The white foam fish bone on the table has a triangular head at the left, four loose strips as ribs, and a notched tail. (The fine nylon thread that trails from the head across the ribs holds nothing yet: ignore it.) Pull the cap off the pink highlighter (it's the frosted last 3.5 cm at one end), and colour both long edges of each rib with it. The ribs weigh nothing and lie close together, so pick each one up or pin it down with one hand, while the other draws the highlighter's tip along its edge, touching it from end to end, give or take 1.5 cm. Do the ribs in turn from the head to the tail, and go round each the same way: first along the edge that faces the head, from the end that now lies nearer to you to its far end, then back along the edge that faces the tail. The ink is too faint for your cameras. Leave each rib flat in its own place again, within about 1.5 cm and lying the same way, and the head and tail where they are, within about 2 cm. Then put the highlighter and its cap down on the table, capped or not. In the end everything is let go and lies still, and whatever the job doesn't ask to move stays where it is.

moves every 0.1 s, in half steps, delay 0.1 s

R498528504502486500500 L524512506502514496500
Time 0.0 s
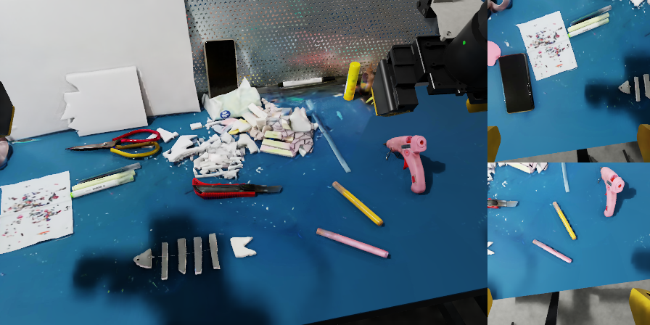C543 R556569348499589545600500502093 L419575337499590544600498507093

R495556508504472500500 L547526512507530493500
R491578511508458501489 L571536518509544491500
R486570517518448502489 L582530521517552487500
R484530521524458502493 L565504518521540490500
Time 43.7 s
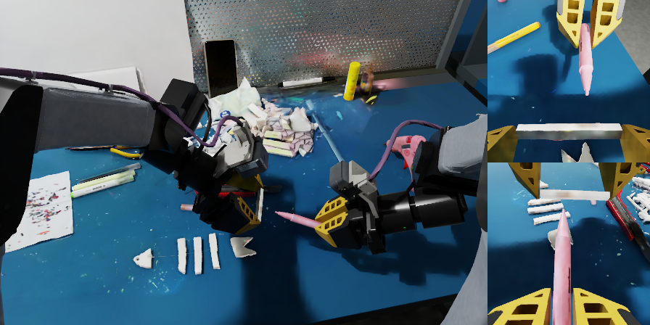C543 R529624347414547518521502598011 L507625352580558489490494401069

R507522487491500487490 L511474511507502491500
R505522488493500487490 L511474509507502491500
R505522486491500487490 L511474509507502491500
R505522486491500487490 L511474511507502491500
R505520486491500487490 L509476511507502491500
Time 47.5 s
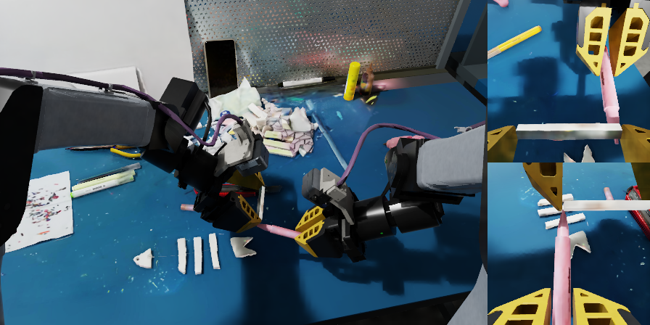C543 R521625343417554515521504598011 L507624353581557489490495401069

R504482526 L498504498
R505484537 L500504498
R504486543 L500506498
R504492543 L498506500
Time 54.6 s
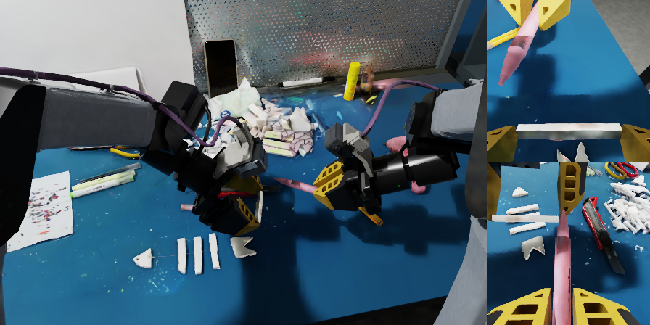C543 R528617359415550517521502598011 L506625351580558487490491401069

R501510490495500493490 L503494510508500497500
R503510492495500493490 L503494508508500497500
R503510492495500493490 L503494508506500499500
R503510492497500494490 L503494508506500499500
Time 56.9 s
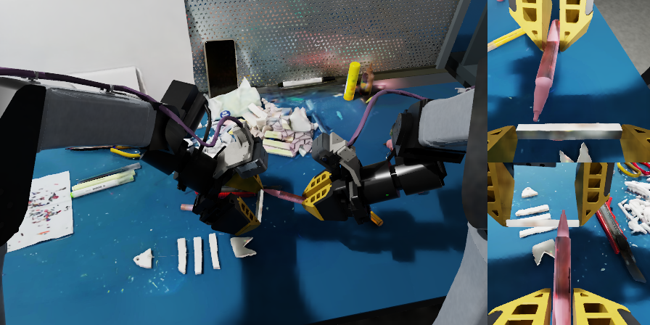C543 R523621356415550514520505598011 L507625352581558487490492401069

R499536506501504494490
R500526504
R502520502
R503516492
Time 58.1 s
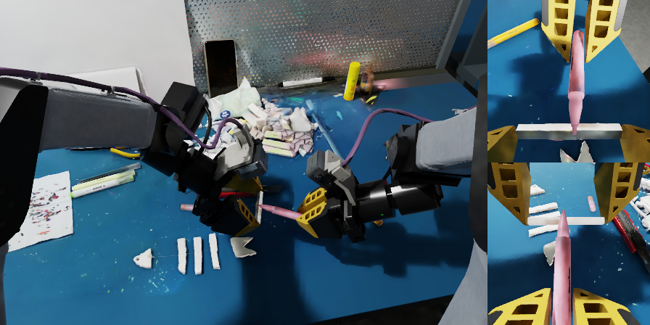C543 R522623349415550516521505598011 L506626352580558488491492401069

R507512468501500492490 L500496498
R509512471501500492490 L502496498
R508510473501500492490 L500496498
R508512479501500492490 L500496498
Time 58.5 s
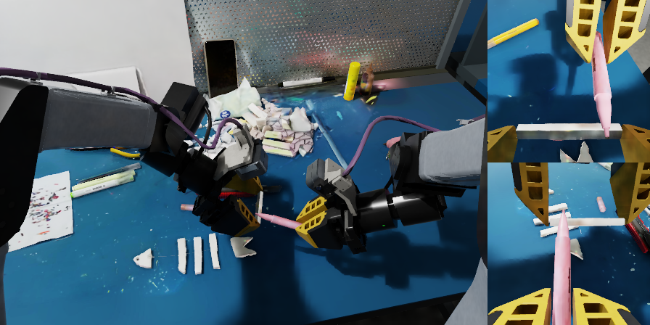C543 R521622345415550516521504598011 L506626352580558488490492401069

R508512479501498492490 L500496498
R508512479499498494490
R508512475499498494490
R506514474497498494490
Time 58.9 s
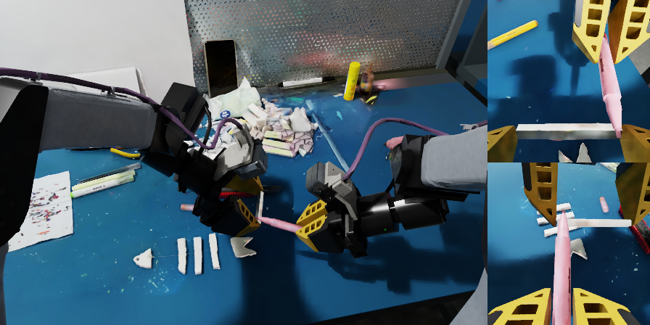C543 R521622343415550517521503598011 L507626352581557487490491401069

R506512476497498494490
R508512481496498496490
R508512481494498495490 L498498504
R506512480494498495490 L498498504
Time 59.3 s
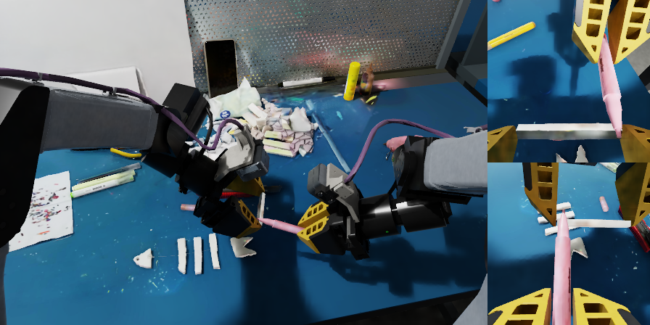C543 R521622343415550518522502598011 L507626351581557486489491401069

R504512480494498495490 L498498504
R506512480494498495490 L498498504
R506512480494498495490 L498498504
R506512480494498495490 L498498504
R506512480494498495490 L498498504
R506512480494498495490 L498498504
R506512480494498495490 L498498504
R506512480494498495490 L498498504
R506512480494498495490 L498498504
R504512480492498497490 L500498504
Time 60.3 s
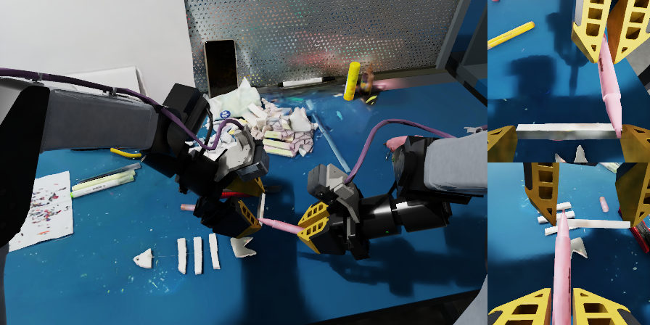C543 R521622343416550518521500598011 L507626351581557486489490401069

R504512482492500497490 L499498506
R501512484490500497490 L497498508
R501510486490500497490 L497498510
R501510486490500497490 L497496510
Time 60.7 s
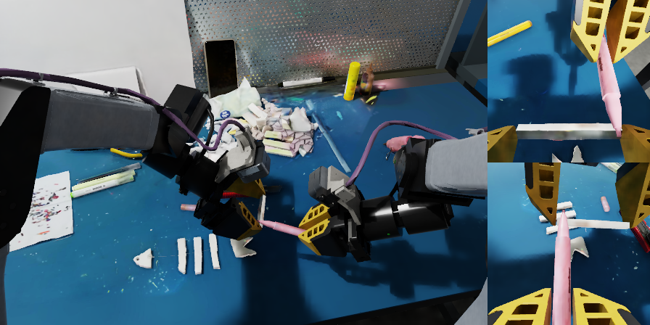C543 R522622342416550518521500598011 L507626350580558485489490401069

R501510488492500497490 L497496510
R501510486490500497490 L497496510
R501510486490500497490 L497496510
R501510488492500497490 L497496510
R501510488492500497490 L497496510
R501510486490500497490 L497496510
R501510486490500497490 L497496510
R501510488490500497490 L497496510
R501510486490500497490 L497496510
R510494495492500497490 L499496510
R518478504492500497490 L499496510
R522472520490500497490 L499496508
R519474534492498499490 L499496508
R517482538494498501490 L504496498
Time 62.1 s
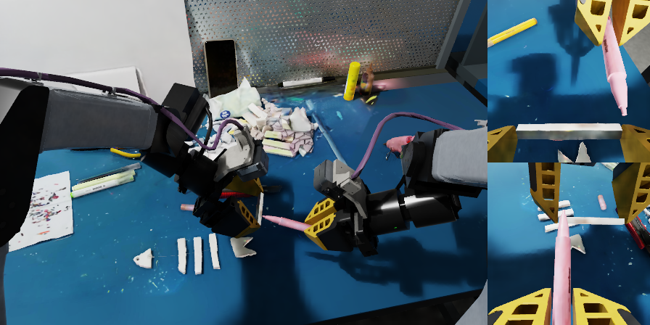C543 R524618344416552517521501598011 L505626354580559490492494401069

R515498539 L514494483494506497500
R513502539 L518492476492508495500
R511502539 L518492474490508495500
R510502541 L518492474490508495500
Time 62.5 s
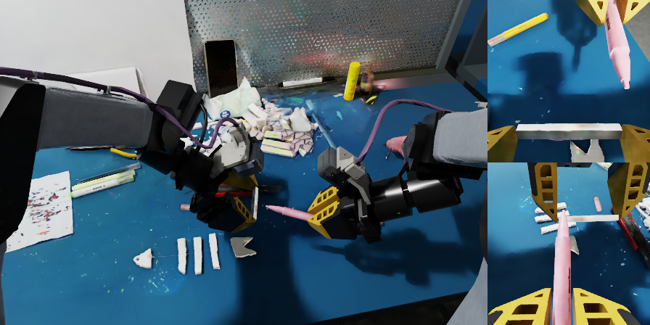C543 R525618347416552515520504598011 L505627355580560492493495400069

R508502541 L518492474490508495500
R509504535 L518492474490508495500
R507506535 L518492474490508495500
R507508535 L514492475490508495500
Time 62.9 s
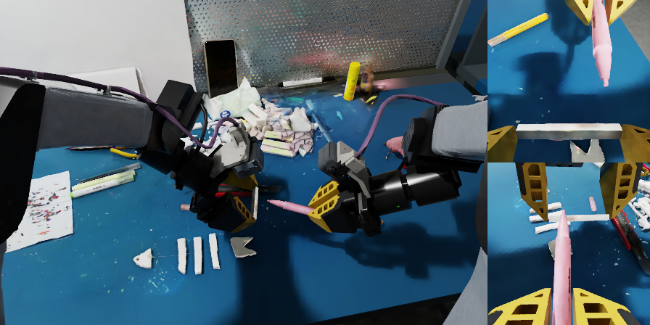C543 R526618349416552515520504598011 L505626355580560492493495400069

R507506535 L514494475490506495500
R505504533 L512496479492506495500
R505504529 L508498481492504497500
R506504527 L508498481492504497500
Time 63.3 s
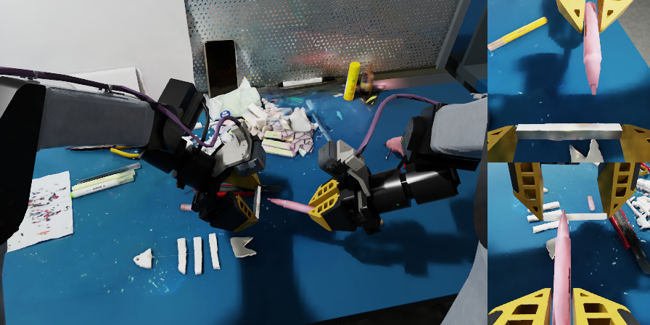C543 R526618350416552515520504598011 L506626355580559491492495400069

R506504527 L508498481492504497500
R506504527 L508498481492504497500
R506504527 L508498481492504497500
R506504527 L506498480492504497500
R506504527 L505498484492504497500
R506504527 L503500488494502497500
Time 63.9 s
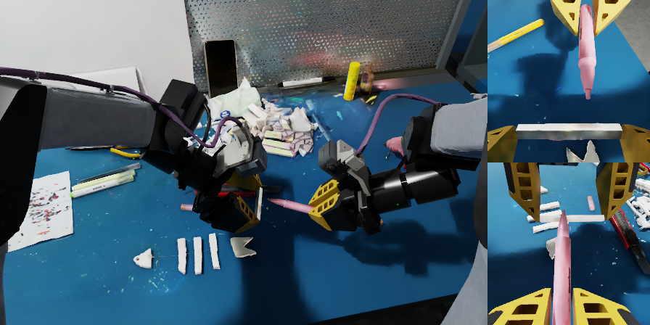C543 R526618351416552514520504598011 L506626353580559489491494401069

R504504522 L501500492
R503502516 L501500494
R501500512 L501500494
R503500510 L501502494
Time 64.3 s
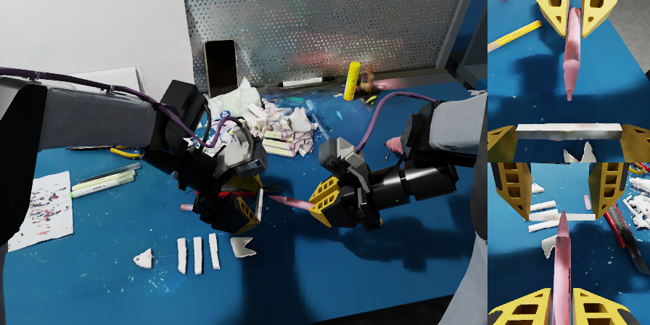C543 R526619352416552515520504598011 L506625353581558489491493401069

R503500510 L501502494
R503500510 L501502494
R501500510 L501502494
R501502510 L501502494
R501502510 L501502494
R501502510 L501502494
R501502510 L500502496
R503502510 L498504496
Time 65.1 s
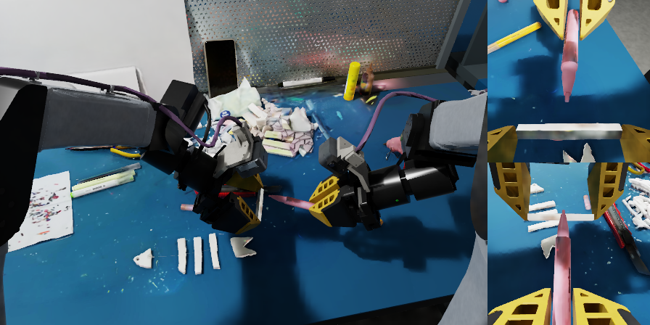C543 R526619352416552515520504598011 L507625353581557488490493401069

R503500510 L498504496
R501500508 L498504496
R501500506 L498504496
R501500506 L498504496
R501500506 L498504496
R496500518 L498504498
R493500530 L500504500
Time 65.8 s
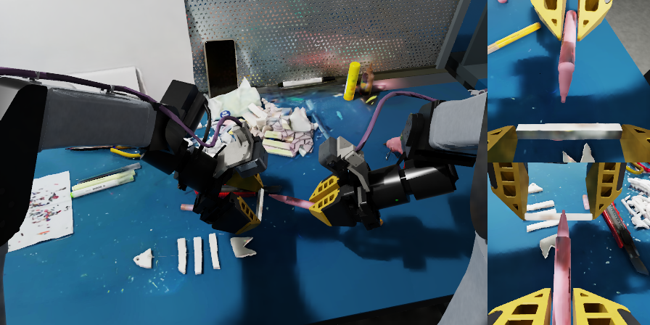C543 R527619353416552515520504598011 L507625353581557488490493401069

R495506538
R493512537
R490524523
R489530513
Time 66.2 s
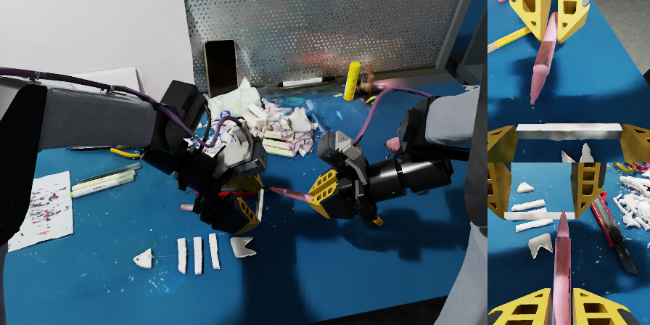C543 R527621358416552516521504598011 L507625353581557488490493401069

R489530507
R490532501
R489528493
R491522491
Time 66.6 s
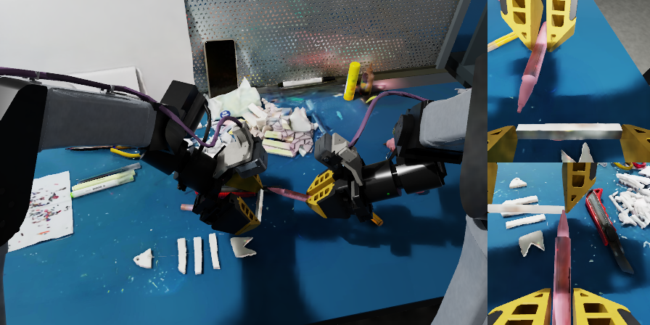C543 R526623359416552517521502598011 L506625352581558488491492401069

R490518481
R489514471
R487512463
R489506461 L504500504
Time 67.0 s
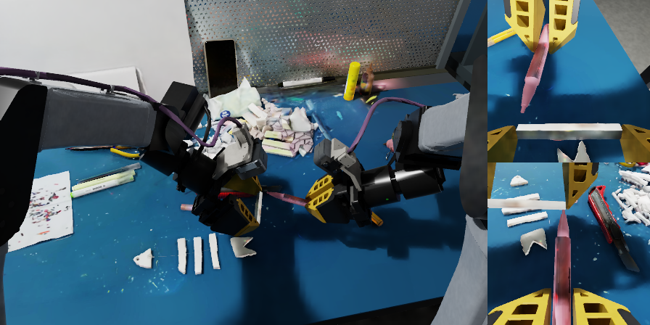C543 R526625358416551517522503598011 L506626351580559486491489401069

R490502457 L505498509506502497500
R492500455 L505496510509502495500
R492500455 L505496510509502495500
R494500455 L505496510508502497500
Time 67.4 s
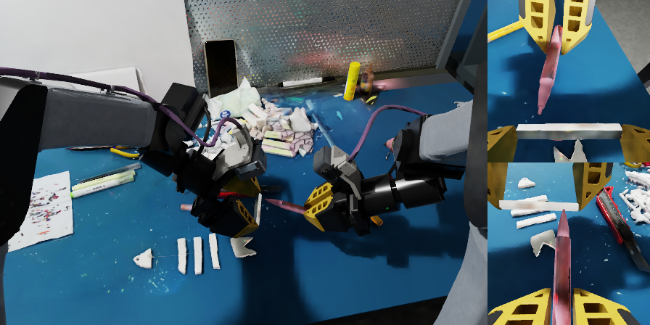C543 R525624354416551517522504597011 L506626351580559486491489401069

R494502455 L505498509506500497500
R496502455 L505498509506500497500
R496502457 L505498509506500497500
R498502460 L503498508506502497500
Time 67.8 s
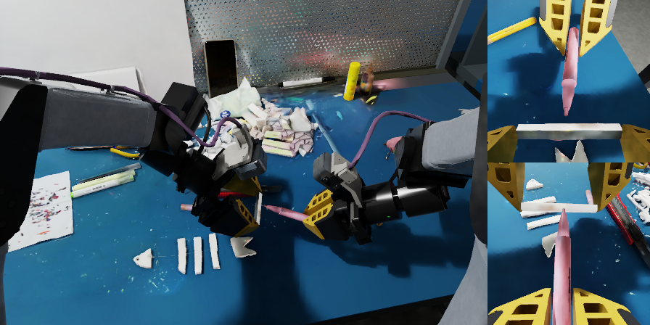C543 R524624350415551517522504597011 L506626351580558486491489401069

R497504462 L503498506506502497500
R497504462 L503498506506502497500
R498504460 L503500506
R498504460 L503500506
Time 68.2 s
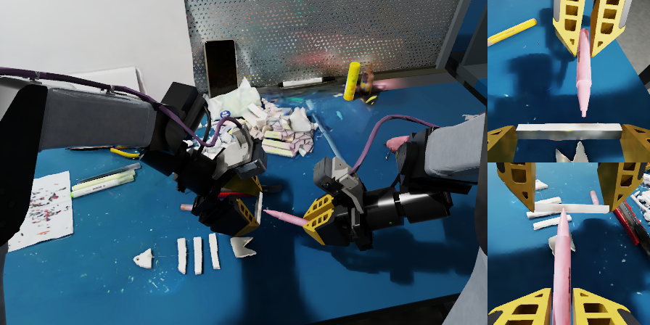C543 R524623347415550517522504597011 L506625351580558486491490401069

R497506464 L503500506
R499506470 L501500506
R498506474 L501500506
R498506474 L501500506
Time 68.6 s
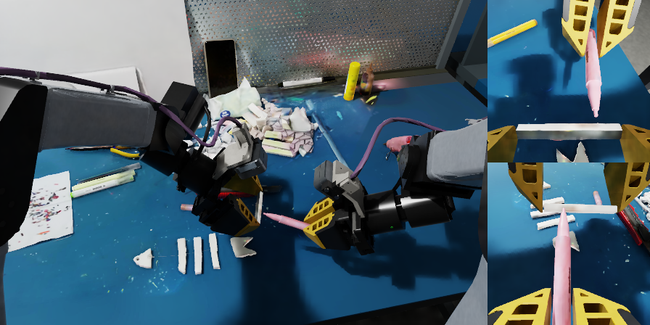C543 R524623346416550518522503597011 L506625351581558486491490401069

R498506474496498496490 L501500506
R498506474496498496490 L501500506
R498506474496498496490 L501500506
R498506474496498496490 L501500506
R498506474 L501500506
R498506478 L501500506
R499508484 L502500504
R499508486 L502502504
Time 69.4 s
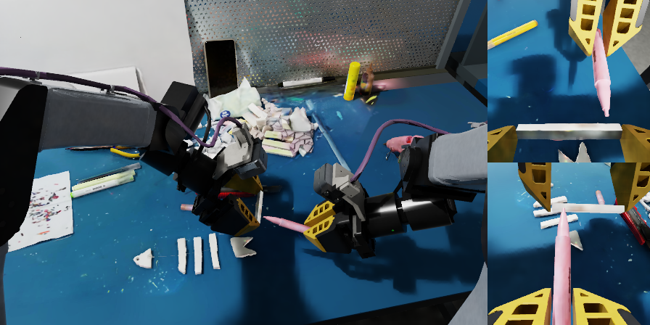C543 R524623344416551518522502598011 L506625352581558487490491401069

R499508486 L502502504
R499508486
R499508486
R499508486
R499506488
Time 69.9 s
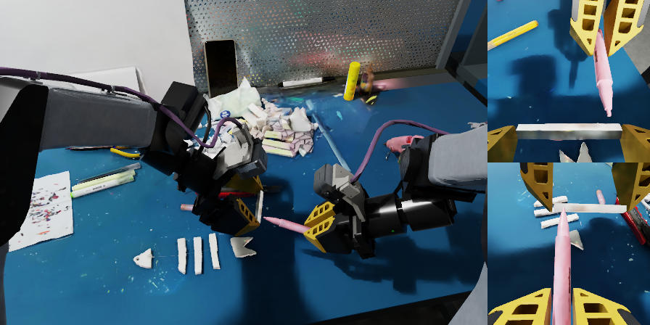C543 R524623344416551518522503598011 L506626352581558487490492401069

R499504492
R499504494
R499504494
R499504494
R499504494
R499504494
R499504494
R499504494
R499504494
R499504494
R522488500
R546470504
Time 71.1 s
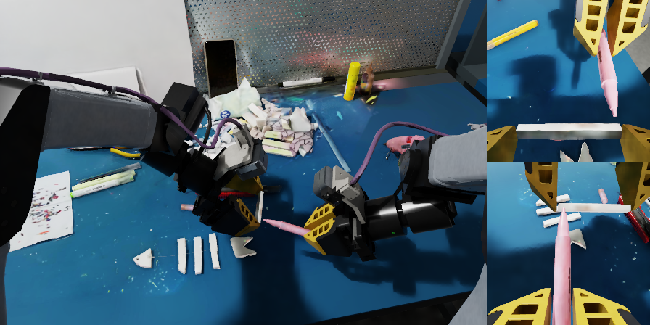C543 R524624343416552517522503598011 L507626352581557487489492401069

R562476508 L476496498501494514500
R563486512 L448498493501490532500
R551492515501506506490 L423502483498486548500
R543490518505516509490 L406498473497484558500
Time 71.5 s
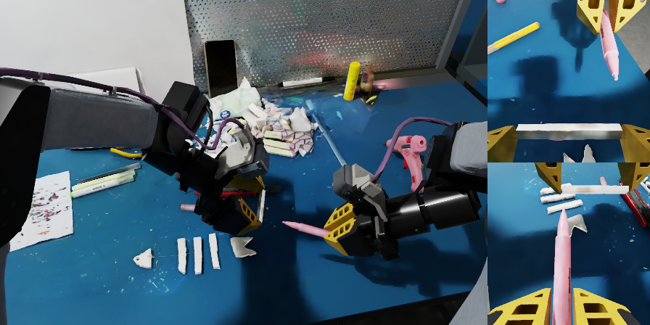C543 R533623341418555514521507597011 L505626353578561489492494401069

R534486521509520509490 L399500467498486564500
R530488523509518509490 L395508462496486566500
R520486522511514509490 L391520460496488570500
R514484527511510507490 L387526458494488570500
